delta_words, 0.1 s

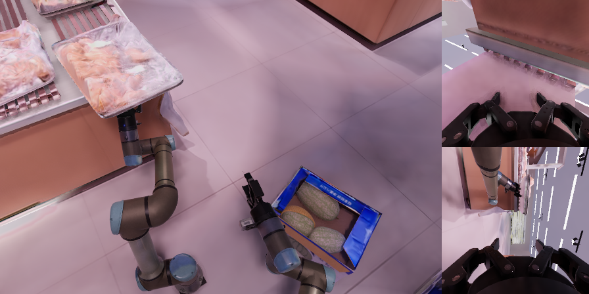R 79 935 521, -37 0 93, 0 -100 0, 87. L -425 876 920, -12 -70 71, -99 10 -7, 88. Camera 1600, -1 82 58, 100 1 0

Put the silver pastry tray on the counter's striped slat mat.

R right 0 L left 25 up 1 away 24 tipaway 0
